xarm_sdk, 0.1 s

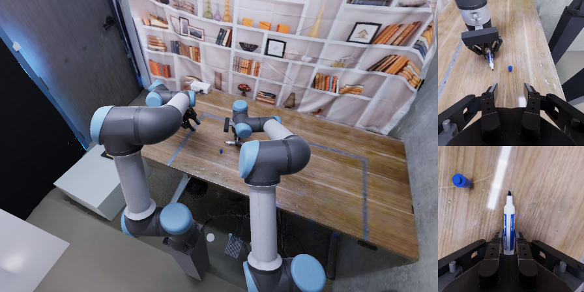R 596 196 25, -1 -1 -100, 96 27 -1, 17. L 502 417 175, 0 -71 -70, -100 0 0, 45. Camera -220 -18 1054, 57 23 -79, 38 -93 0
right.set_servo_cartesian([595.9, 196.2, 24.7, -179.4, 0.3, 105.6])
right.set_gripper_position(168)
left.set_servo_cartesian([501.9, 416.5, 175.0, 179.6, -45.3, -89.8])
left.set_gripper_position(452)

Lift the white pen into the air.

right.set_servo_cartesian([596.8, 196.2, 45.7, -179.7, 0.3, 105.6])
right.set_gripper_position(1)
left.set_gripper_position(454)
